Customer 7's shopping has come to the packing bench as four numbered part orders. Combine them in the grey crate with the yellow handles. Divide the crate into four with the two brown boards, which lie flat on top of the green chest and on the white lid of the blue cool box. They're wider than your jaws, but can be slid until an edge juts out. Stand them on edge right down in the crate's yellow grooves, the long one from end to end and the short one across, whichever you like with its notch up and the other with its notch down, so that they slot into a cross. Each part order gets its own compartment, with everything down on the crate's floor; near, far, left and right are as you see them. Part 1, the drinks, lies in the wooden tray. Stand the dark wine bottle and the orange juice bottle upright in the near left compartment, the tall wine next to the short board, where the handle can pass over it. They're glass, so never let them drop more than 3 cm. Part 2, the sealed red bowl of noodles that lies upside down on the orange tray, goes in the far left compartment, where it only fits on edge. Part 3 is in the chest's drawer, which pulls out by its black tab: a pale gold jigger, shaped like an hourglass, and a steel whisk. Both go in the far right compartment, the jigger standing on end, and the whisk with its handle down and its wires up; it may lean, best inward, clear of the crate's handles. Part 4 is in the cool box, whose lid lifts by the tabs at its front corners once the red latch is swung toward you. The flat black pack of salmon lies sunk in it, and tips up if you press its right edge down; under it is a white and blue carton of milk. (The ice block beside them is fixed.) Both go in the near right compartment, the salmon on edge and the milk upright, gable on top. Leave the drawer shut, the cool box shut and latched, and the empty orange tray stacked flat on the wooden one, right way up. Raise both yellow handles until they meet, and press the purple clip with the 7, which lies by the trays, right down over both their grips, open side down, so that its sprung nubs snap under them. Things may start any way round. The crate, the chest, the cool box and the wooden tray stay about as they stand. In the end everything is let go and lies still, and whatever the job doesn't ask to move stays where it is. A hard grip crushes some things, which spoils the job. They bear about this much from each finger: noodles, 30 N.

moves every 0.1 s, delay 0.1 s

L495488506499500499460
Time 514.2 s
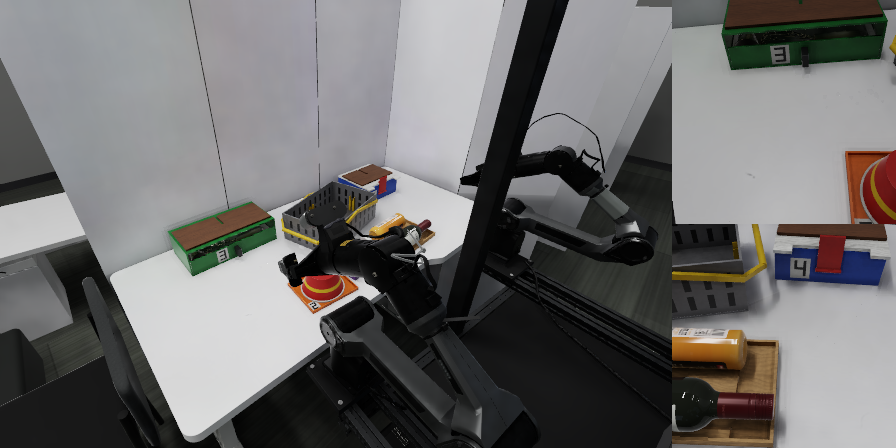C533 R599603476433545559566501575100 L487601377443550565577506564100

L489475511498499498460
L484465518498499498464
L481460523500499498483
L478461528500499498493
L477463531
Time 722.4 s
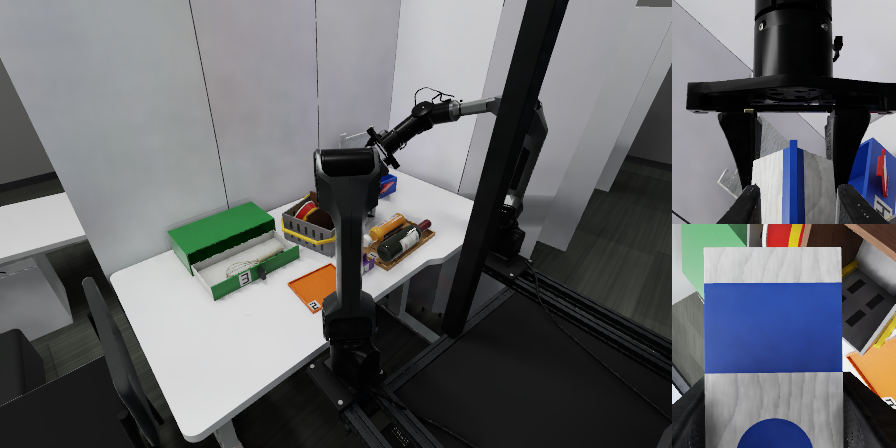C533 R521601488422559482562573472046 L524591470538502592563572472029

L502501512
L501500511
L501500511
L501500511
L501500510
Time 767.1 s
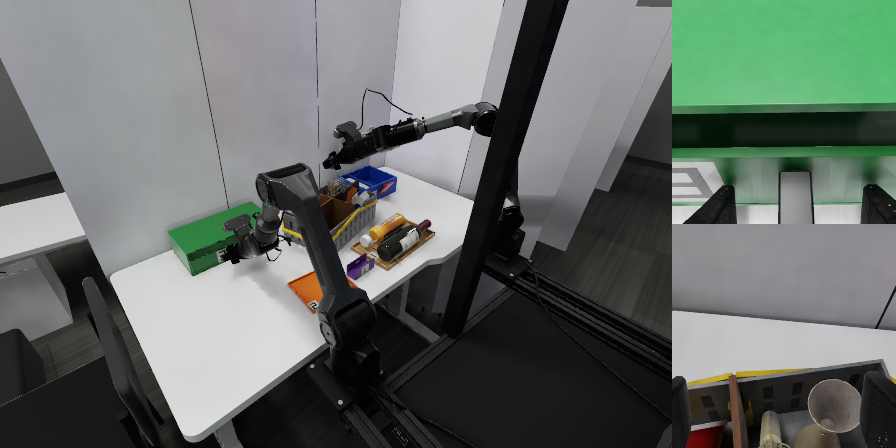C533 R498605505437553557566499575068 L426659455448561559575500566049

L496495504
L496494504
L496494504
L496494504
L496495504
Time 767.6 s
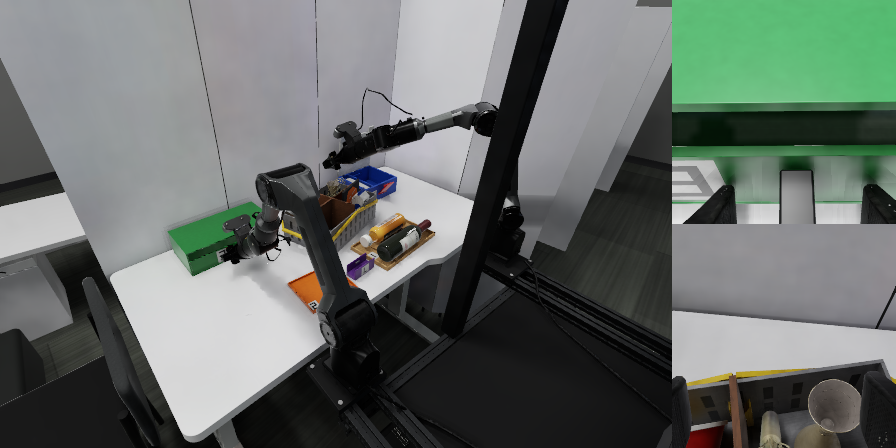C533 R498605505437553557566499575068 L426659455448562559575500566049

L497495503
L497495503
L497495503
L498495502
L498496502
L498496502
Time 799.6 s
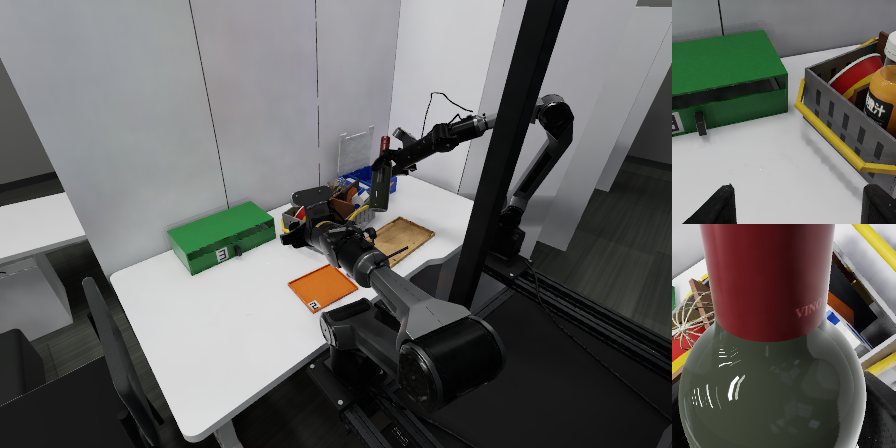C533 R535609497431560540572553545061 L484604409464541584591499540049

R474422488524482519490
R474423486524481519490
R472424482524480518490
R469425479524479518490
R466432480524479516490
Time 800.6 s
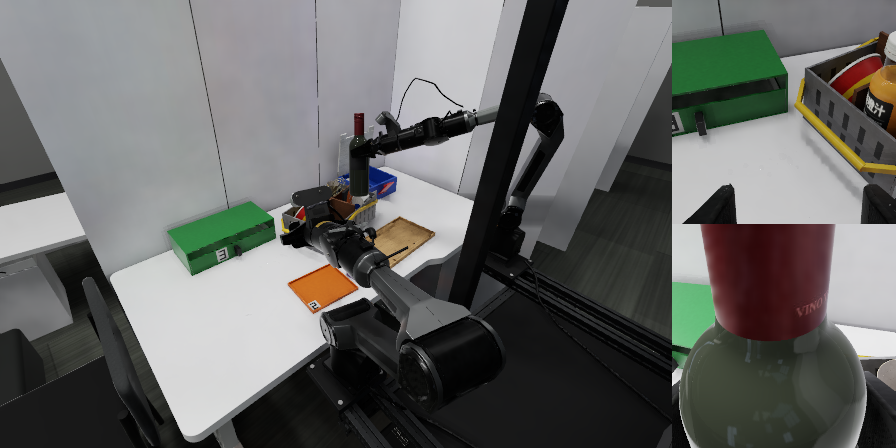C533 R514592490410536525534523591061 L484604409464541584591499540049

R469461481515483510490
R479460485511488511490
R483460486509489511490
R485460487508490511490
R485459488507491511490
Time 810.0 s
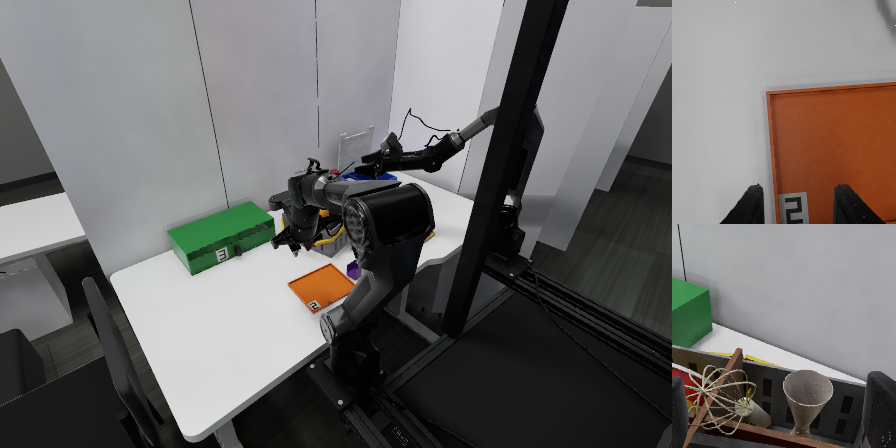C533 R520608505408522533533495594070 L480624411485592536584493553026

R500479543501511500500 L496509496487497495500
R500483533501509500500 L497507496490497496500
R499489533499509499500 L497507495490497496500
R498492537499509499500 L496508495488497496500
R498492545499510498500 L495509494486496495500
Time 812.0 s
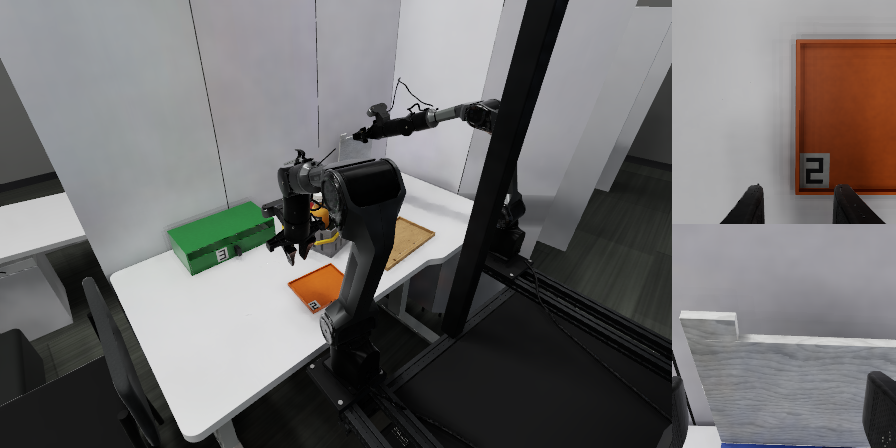C533 R525602563436537568572498569070 L478629409493599512580498560026

R505495519498504501500
R505495516499504500500
R504495513
R503494511500502500500
R502494510500502501500
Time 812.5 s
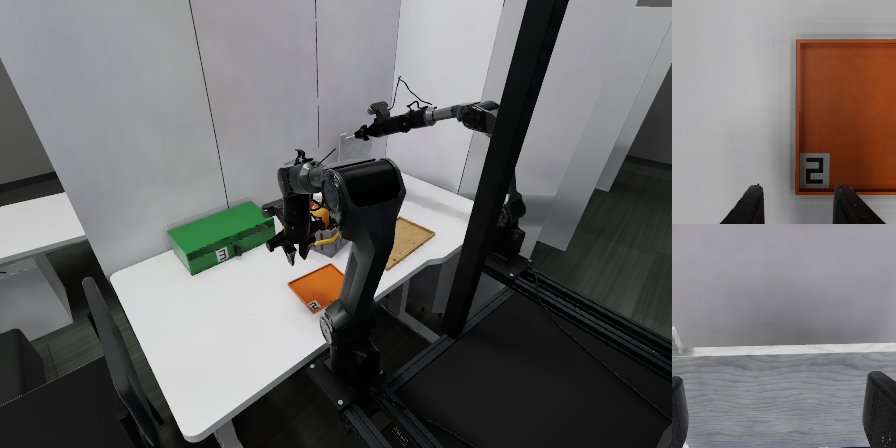C533 R527603570441540570576500565070 L478629409493599512580498560026

R502494510500502501500
R502494510500502501500
R501494508
R500493505
R499493503
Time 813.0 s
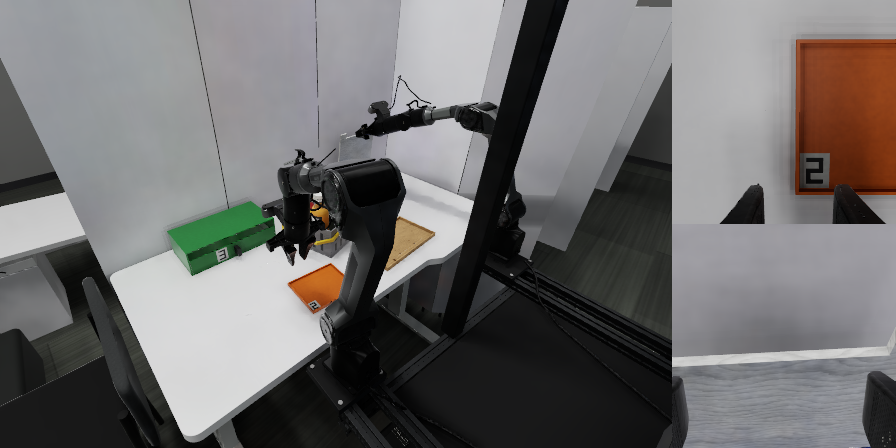C533 R528603573443541571578501563070 L478629409493599512580498560026

R499492502
R499492501
R499492501
R499494501
R499495501
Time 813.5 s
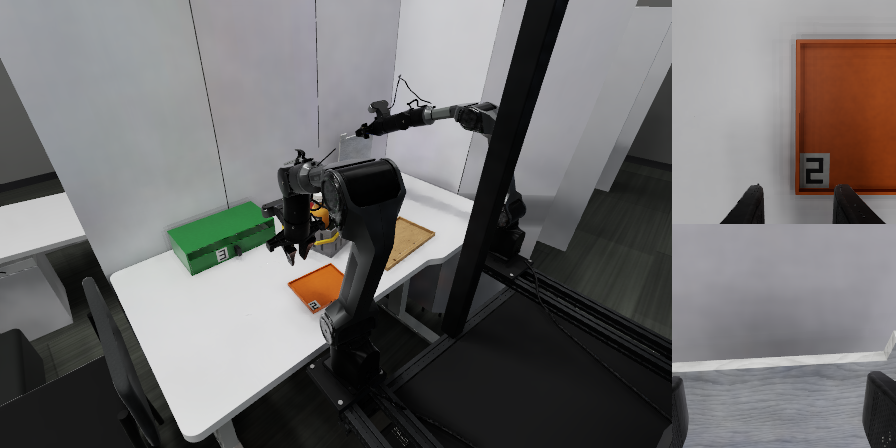C533 R528603574443541571578501563070 L478629409493599512580498560026

R500497500
hold
hold
hold
L499515503498501499500
L498529506496501498500
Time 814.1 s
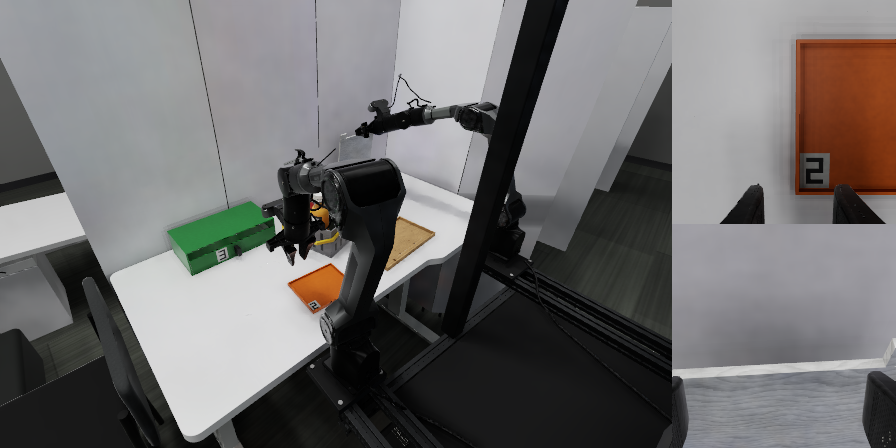C533 R528602574442540571578501563070 L478629409493599512580498560026

L498530506496501498500
L498535508496501498500
L499538508496501497500
L500533507497501498500
L500534506497501498500
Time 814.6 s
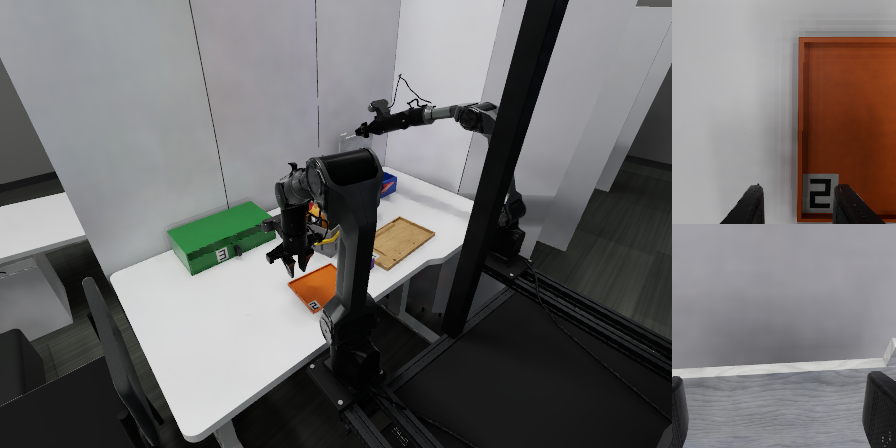C533 R528602574442540571578501563070 L477642411497600504580500560026

L500535506497501498500
L501534506497501498500
L501529504
L502524502
L502521501
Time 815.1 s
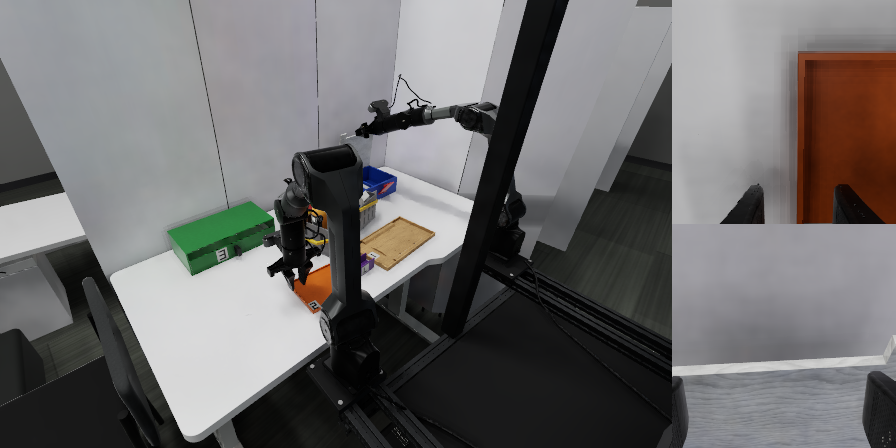C533 R528602574442541571578501563070 L476655413500600499580500560026

L502516501
L503513500
L503512500
L503511499
L503511499
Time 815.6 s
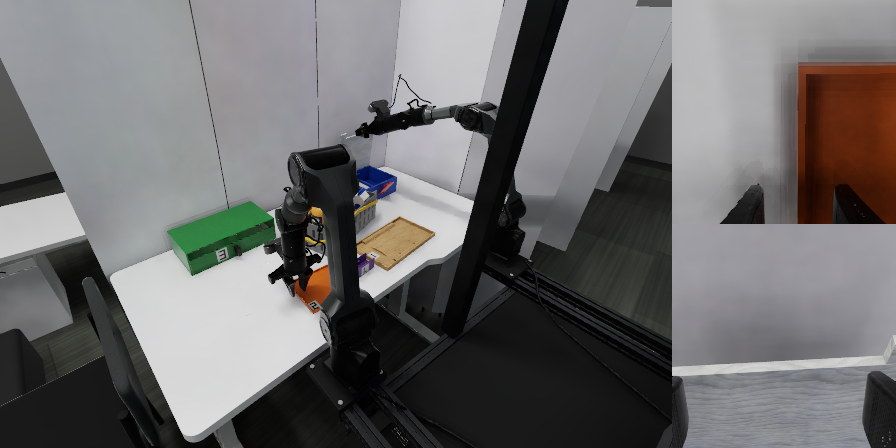C533 R528602574442541571578501563070 L476660413500600500580500560026

L503511499
L503510499
L503507499
L503504499
L503503499
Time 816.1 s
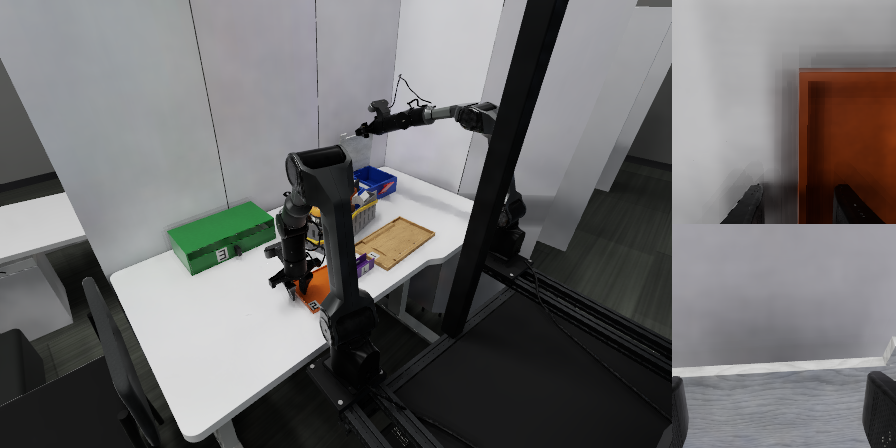C533 R528602574442540571578501563070 L476663413500600500580500560026

L503502499
L502502499
L502502499
L502501499
L502501500
R492500507499500500460 L502501499500500499474
R484500514499500500460 L502502499500500499474
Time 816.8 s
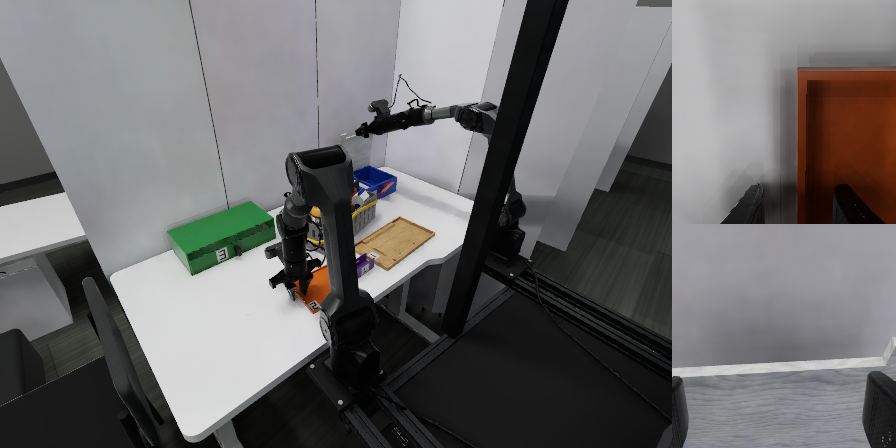C533 R528602574442540571578501563063 L476663413500600500580500560020

R479502520499500500460 L501502499500500499487
R477511522498500498464 L500501498
R480515518497500498476 L500486498
R483516514497500498494 L500471498
R485514511497499498500 L500458499
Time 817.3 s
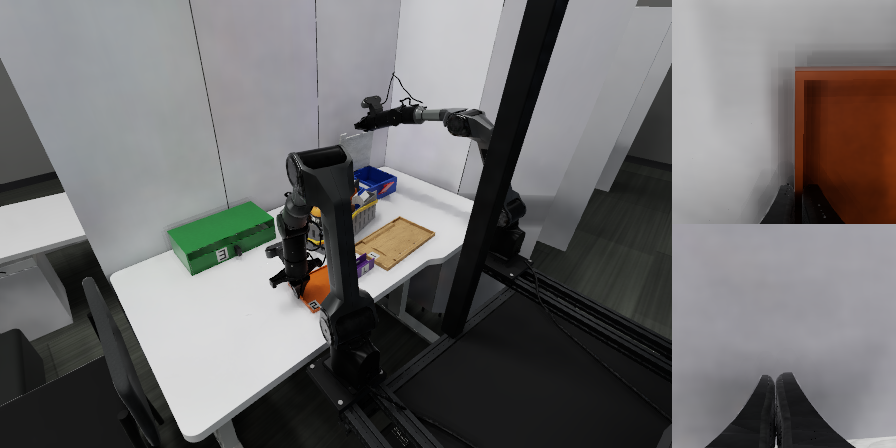C533 R521600583442538572578501562000 L476662413500600500581500559003

R488511507497499498500 L499463500
R491510503498499498500 L503461502503499502498
R495509500 L508458502506498503498
R496509498 L509458502507498503498
R496513498496499496500 L514459503508498503498
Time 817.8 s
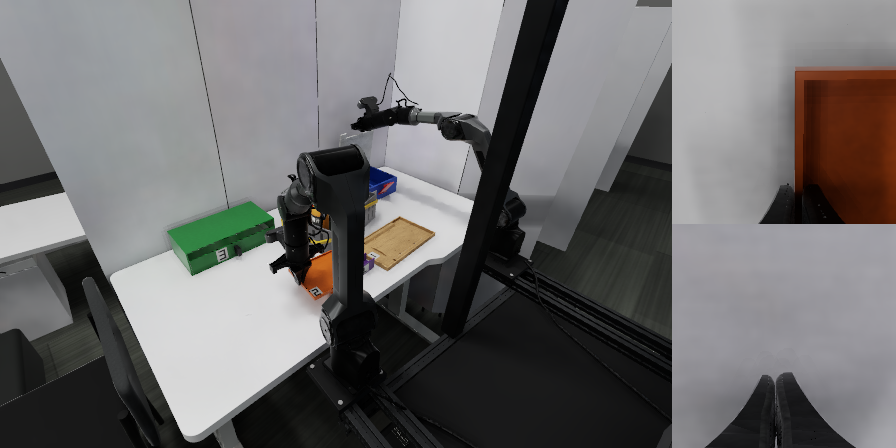C533 R519602585442539572578501562000 L478649413499600503580499559003

R496518498493499495500 L519460504509498503498
R496520498492499494500 L521462504510498503498
R499518496492500494500 L524466510507497501498
R500516495493500494500 L527471517505497499498
R501514493493500495500 L529472523504496498498
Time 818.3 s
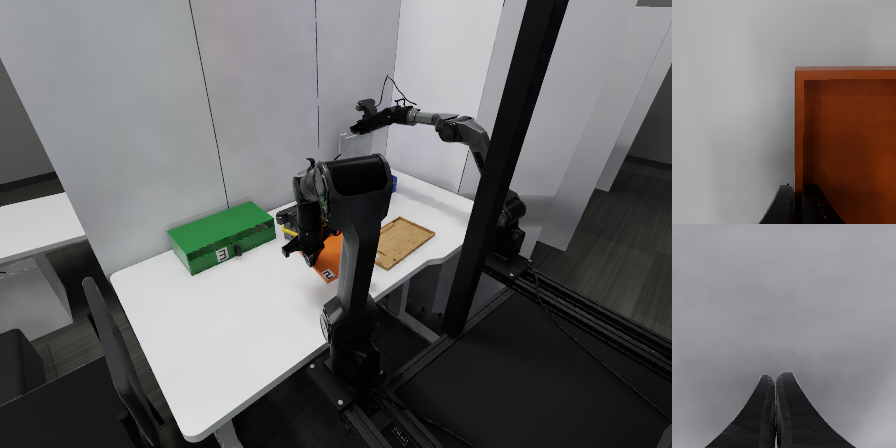C533 R519606585444547569578501562000 L487636415496599513579495561003

R500510495495500496500 L518476519504497499498
R502509493496500496500 L518481523502497499498
R504508491496500496500 L521486527500497498498
R506509489495500496500 L527488532498496498498
R505509490495500496500 L519491523499497499498
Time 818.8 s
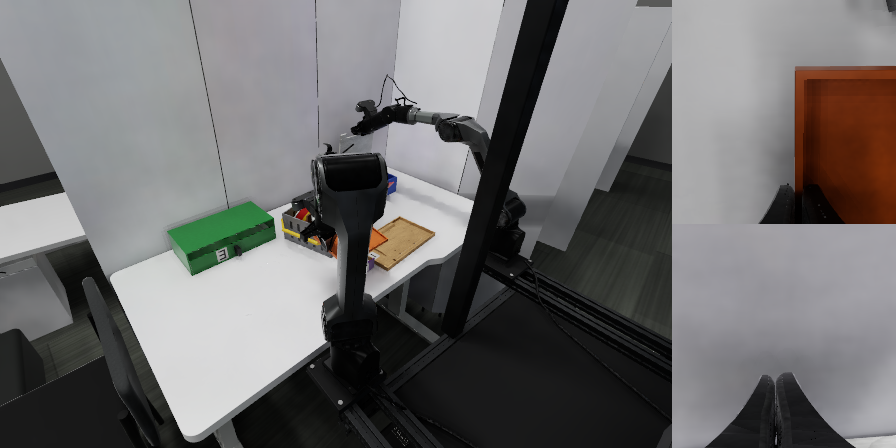C533 R520607583446551567578501562000 L497631424499599514577492563003

R506510490495500496500 L520493523498497499498
R507511489494500495500 L523495525497497499498
R509512487493500494500 L529496530497497499498
R507512489494500495500 L520495522498498499498
R512517484492500494500 L520498522498498500498
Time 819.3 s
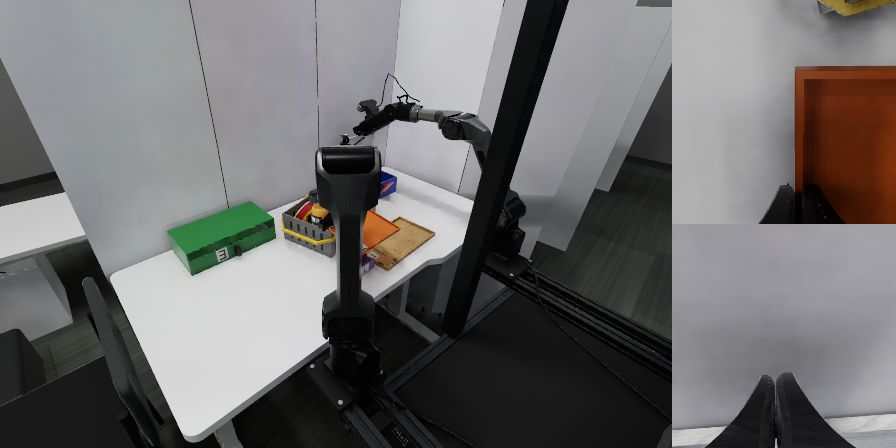C533 R522607581448555565578501562000 L507631435501600510575493566003

R518523478489500492500 L522500525498497500498
R523527473487500490500 L528502530498497500498
R524532473486500489500 L528506532498497500498
R524536473486500489500 L527509532498497500498
R523539474486501489500 L525510530498498501498
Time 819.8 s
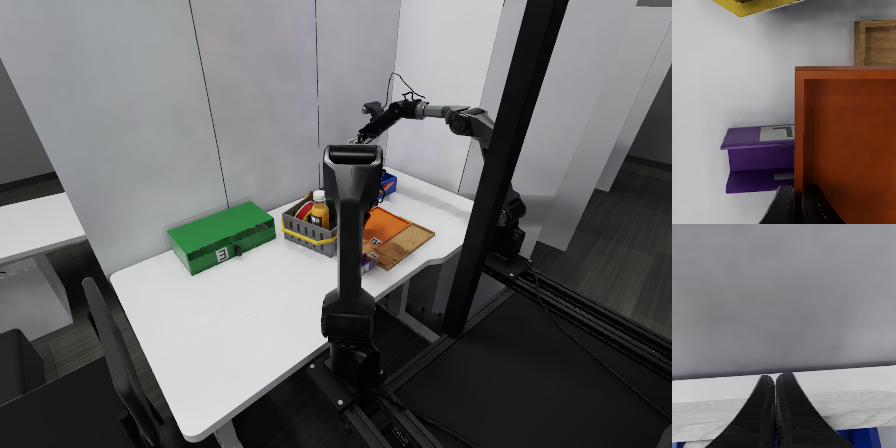C533 R528610574452564560578501562000 L517636445502600505573495568003

R522542474487501490500 L524513529498498501498
R521542475489501492500 L524515528498498501498
R519534478492501495500 L522515527
R517530481495501497500 L520519524499498501498
R516528484497501498500 L519523522
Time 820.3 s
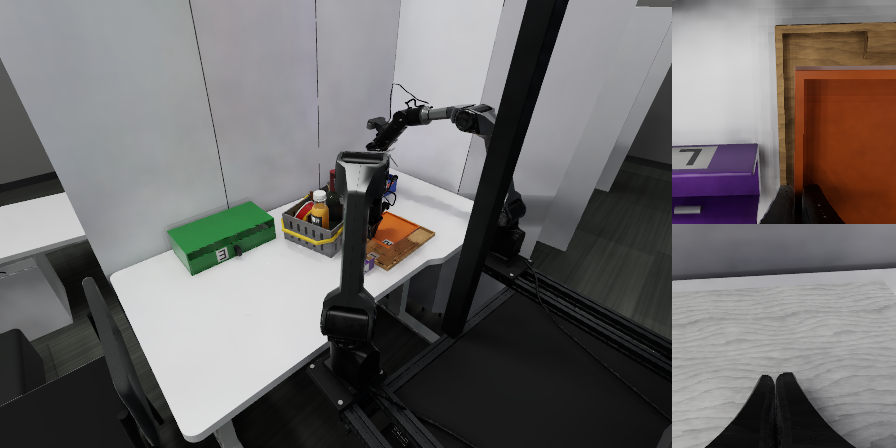C533 R536624563460577550578500562000 L527646456501600501571499570003

R514525486498501498500 L516522519
R512528488497501498500 L510517514
R511528490497501498500 L505510511
R510527492 L502505510503499500498
R508522494 L501502509503499500498
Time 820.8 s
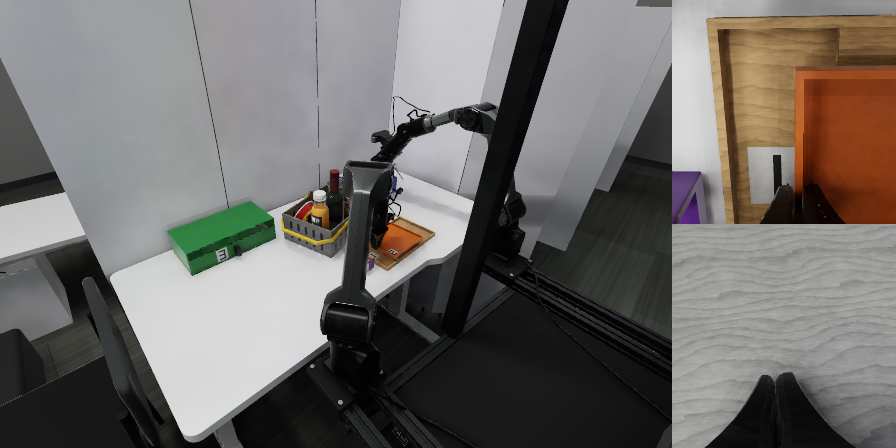C533 R541635557462580547579501562000 L532657459501600497571502571003

R506519496498501499500 L500504507
R505517498 L500505508503500500498
R504517498498501498500 L500506507503500500498
R504516498 L499503505
R504516498 L499501504
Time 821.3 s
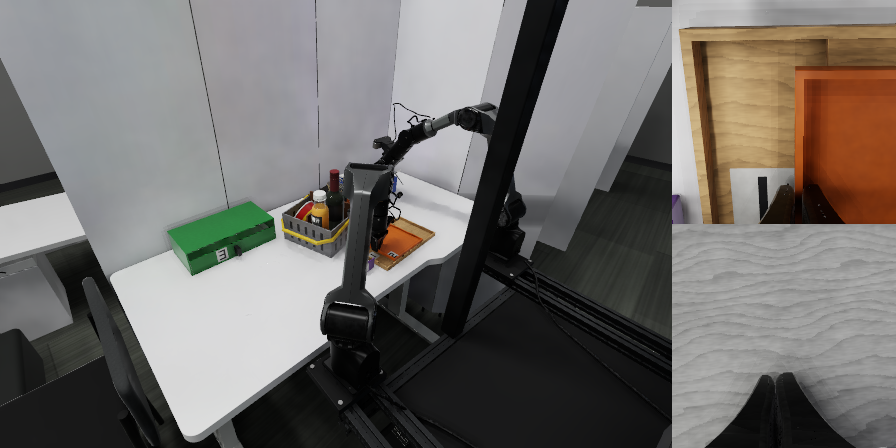C533 R543640556463580546579501561000 L532660461501600499571500571003

R503516499 L498500503
R503517499 L499500502
R503518499 L499501502
R503517498498500498500 L498500502
R503514499 L498500502
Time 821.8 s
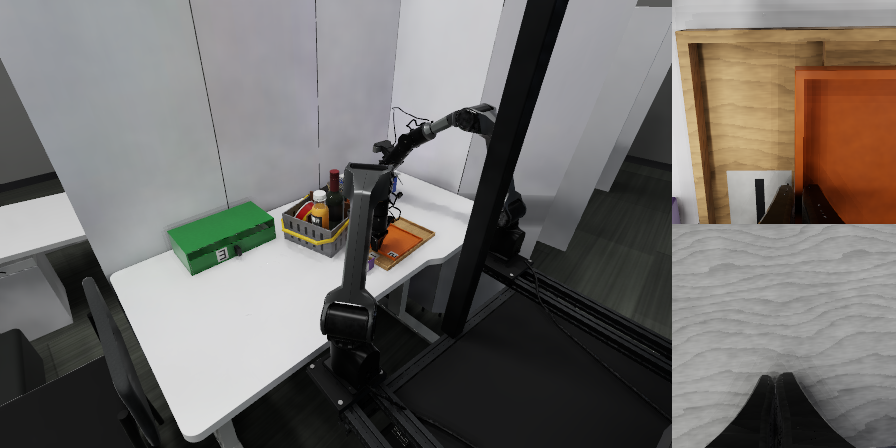C533 R543643556463581546579501561000 L532660461501600499571500571003

R503511499 L499500502
R503508499
R503508499
R503508499
R503507499
R502507499
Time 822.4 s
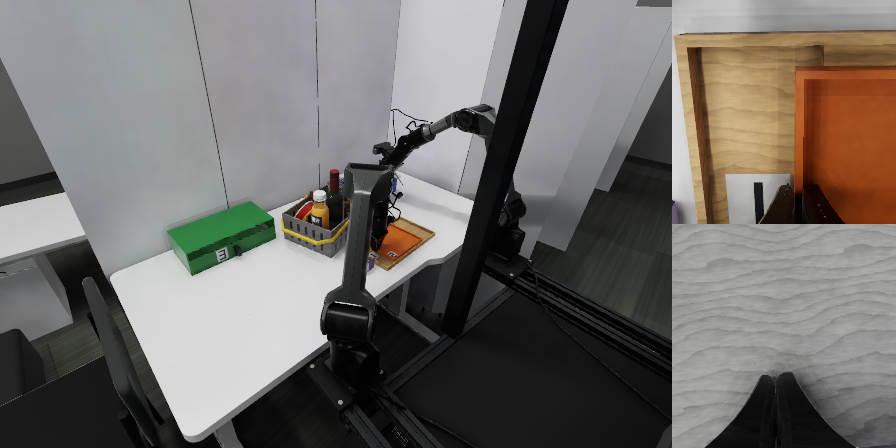C533 R543645555464581545579501561000 L532660461501600500571500571003

R502505500
R501503500
R501503499
R501503499
R501503499
R501503499
R501503499
R501502499
R501502499
R501502499
R501502499
R501502499
R501502500
R501502499
R501502499
R501502500
R503487496501500501500 L500500500500500500522
R505473492502500502500 L500500499500500500522
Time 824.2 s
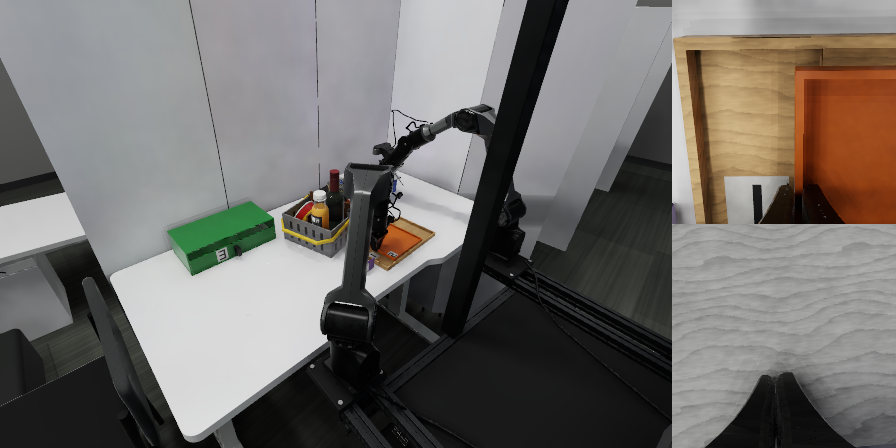C533 R544645555464581545579501561000 L532660462500600500571500571005

R507467490503500502500 L500500500500500500515
R507463489505500504500 L499485497
R507462489507500506500 L499470494
R508464487508500507500 L498458493
R503468493508499507500 L499462494
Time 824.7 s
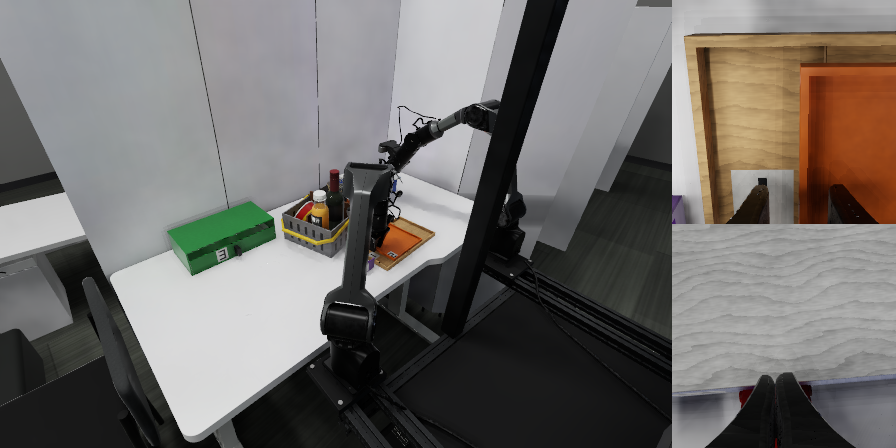C533 R549641549464582545579501561000 L532658461500600499571500571022

R502470494509499508500 L497462490503500499500
R503471493510500509500 L495460484505500499500
R504472492510500509500 L493460481505500499500
R504474491511500510500 L491461477506500499500
R504476491513500511500 L488463474506500499500
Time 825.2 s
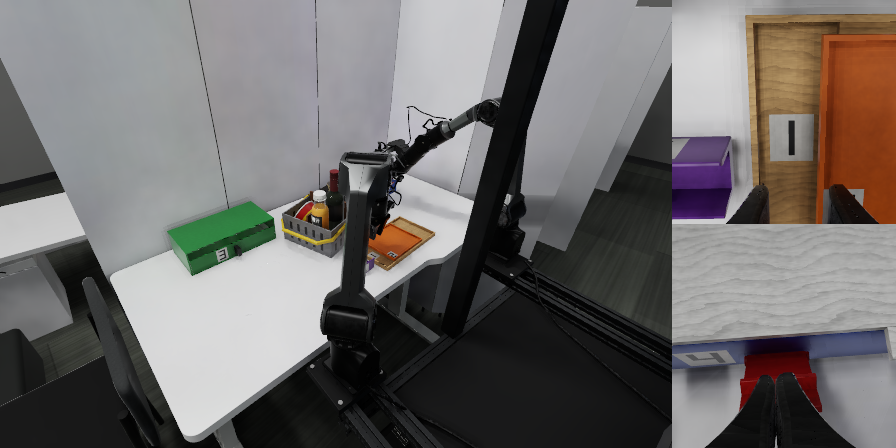C533 R553637544460577550579501562000 L530643456501600503570497571022

R504477493512500510500 L489468475506499499500
R504480494513500511500 L486469475508499499500
R504483494514500511500 L483470474509499500500
R502483496513500510500 L485477479508499500500
R504485496514501511500 L478483484512498501500
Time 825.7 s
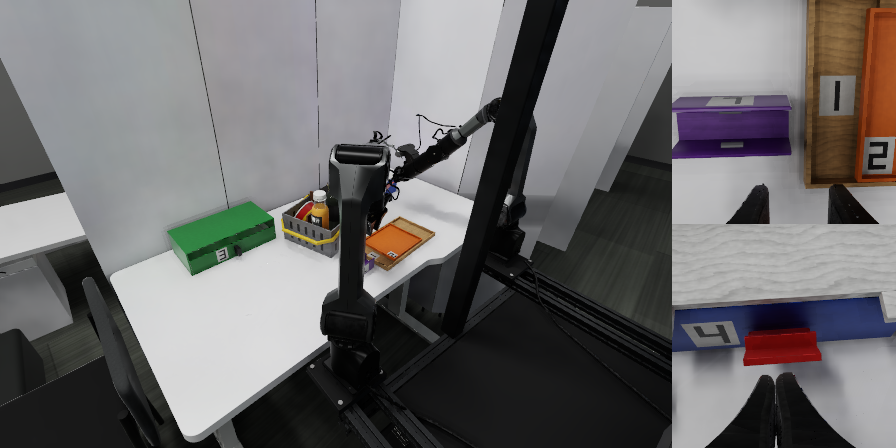C533 R558638537453567557578502562000 L525631444502599511569491571022

R506486494516501513500 L470488487515496501500
R508490494518501514500 L461493494519495502500
R508493495519502514500 L456497501522494503500
R504491500516502511500 L467498504518496503500
R497498508512501508500 L467498506519496503500
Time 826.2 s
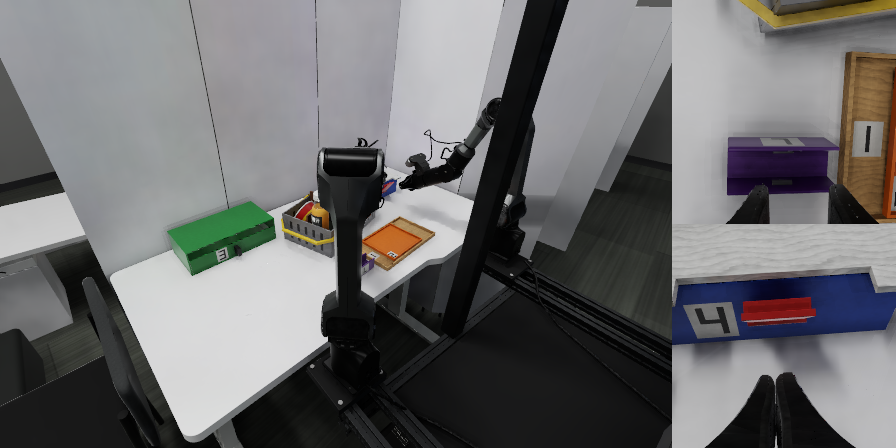C533 R562641533446552566579502562000 L512630440498596529565479573022

R491505516509501506500 L464499506520496504500
R491504516507501505500 L470498505517497503500
R489508519507501504500 L468497503519498504500
R487511522508501504500 L465497502522498505500
R489505519507501504500 L460499501525497506500
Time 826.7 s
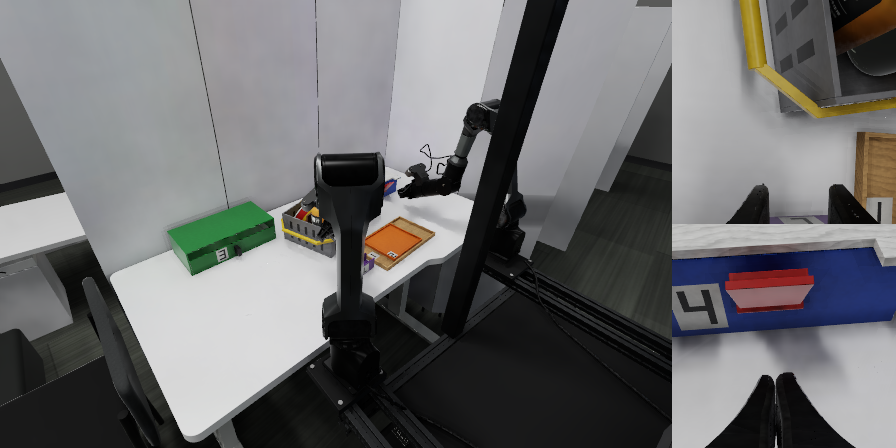C533 R561650535445547569579502561000 L499632441492587549561466571022

R492494514507501504500 L460500502527497507500
R487485517506501504500 L461504506526499506500
R481483523506501504500 L463507510526500505500
R482484521505500503500 L477505510518501502500
R484483518504500502500 L482510510515501499500
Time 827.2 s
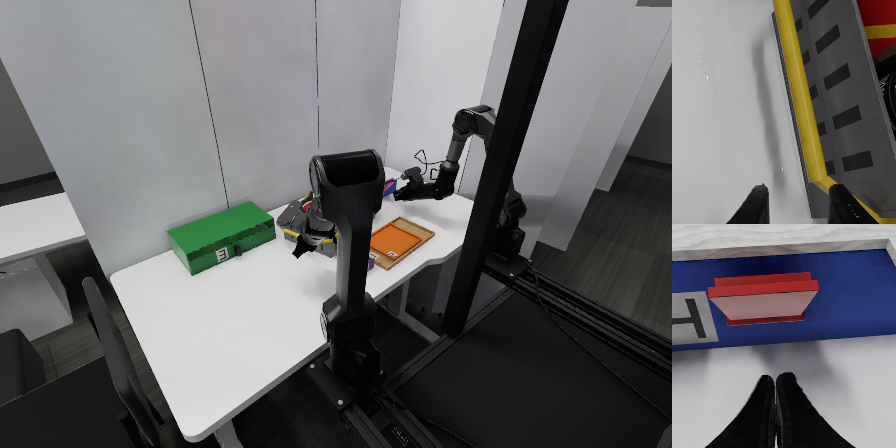C533 R557653540445544571579502561000 L482637442484567573562449560022

R485481516503500501500 L483513510512500498500
R487480514503500501500 L486512508510500498500
R487478513504500502500 L488510505510500498500
R487476513504500503500 L490509503509500498500
R487474514505500503500 L491509502509500498500
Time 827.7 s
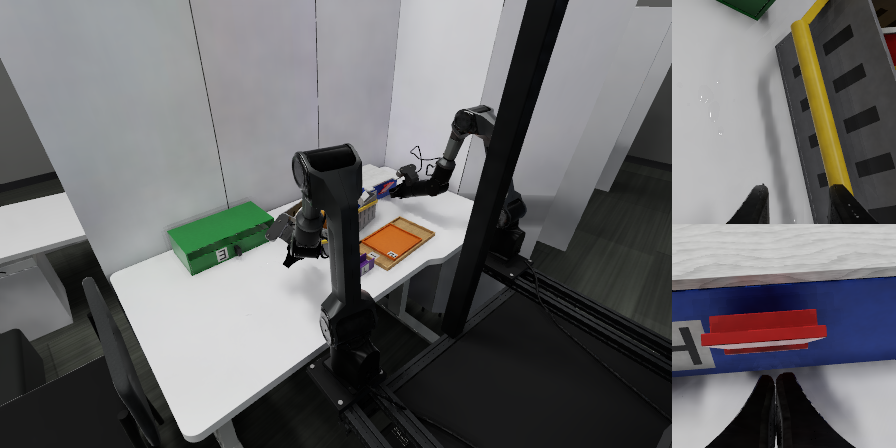C533 R554652544445546570579502561000 L475643445485557581559440554022

R488474513505500503500 L493506501508500498500
R489476510505500503500 L496502501506501499500
R489477510505500503500 L499499500504501500500
R488476512505500503500 L501497500
R487474513505500503500 L501497500
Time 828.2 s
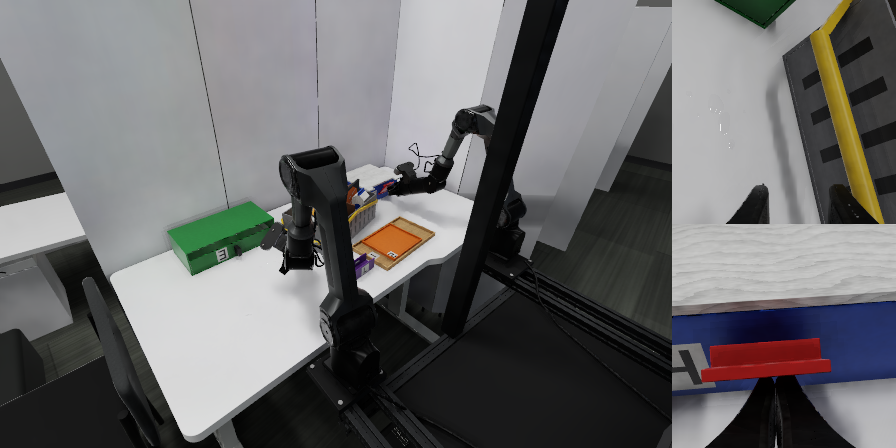C533 R553651546445546570579501561000 L473647445486552584557434550022

R486473514506500504500 L501497499
R486472515506500504500 L501497499
R487473513506500504500 L501497499
R489474511506500504500 L501498500
R491475509506500504500
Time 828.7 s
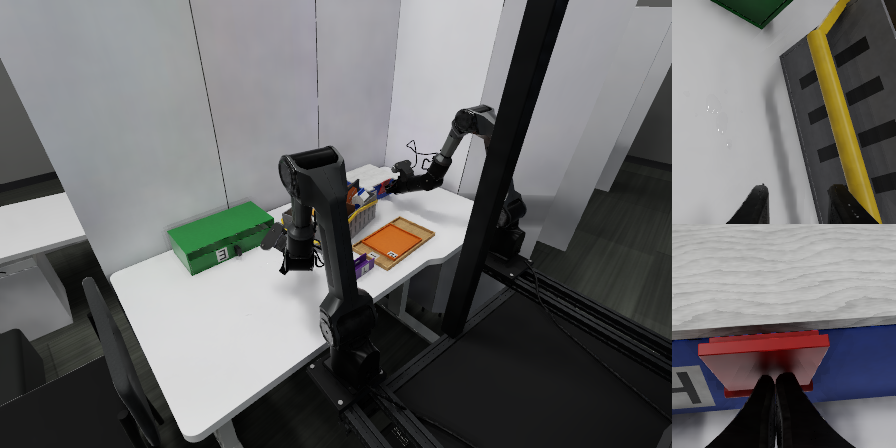C533 R551651548446547569579501561000 L473646445486551585557434549022

R491475508506500504500
R491475508506500504500
R491475508506500504500
R492478507506500504500
R495485505504500503500
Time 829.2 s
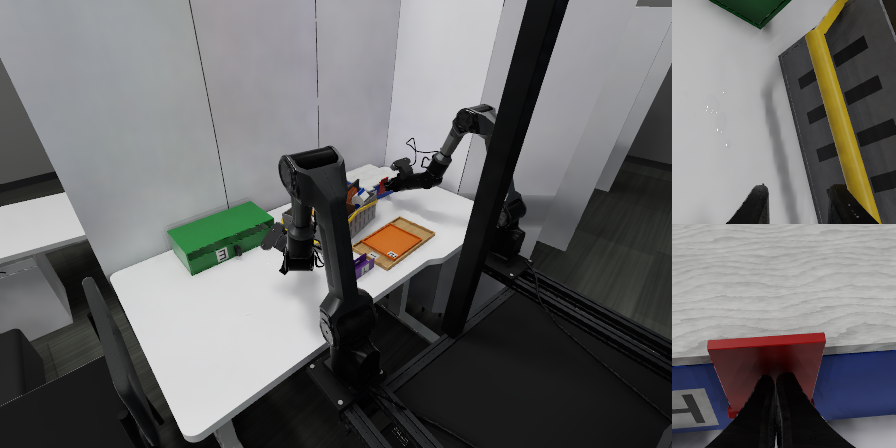C533 R550647549445544571579501561000 L473646445486551585557434549023

R498493502
R499497501
R500498501
R500498501
R500498501
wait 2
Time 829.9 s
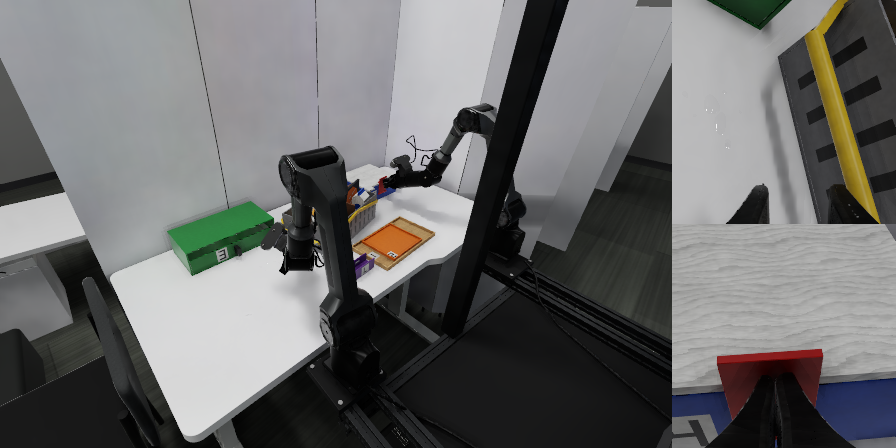C533 R549645550444542572579501561000 L473646445486551585557434549023

hold
hold
R508494490500499499500 L498506513500500500477
R515488480501497499500 L497513527500500500477
R516490477500496498500 L496514530500500500490
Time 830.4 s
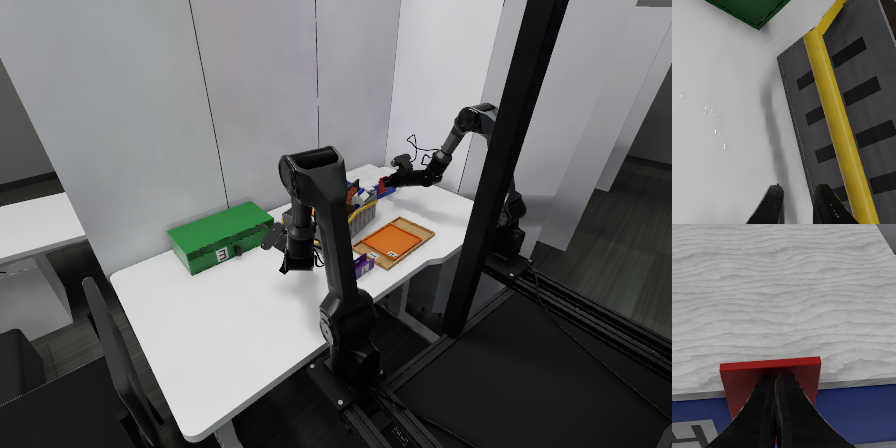C533 R549642549443540572579501561000 L473647447486550585558434548005

R512507473500489496500 L496515529
R507520470501483495500 L495516527
R503527463500478497500 L495518527
R500529457498476498500 L495519527
R500530452494476500500 L497515518
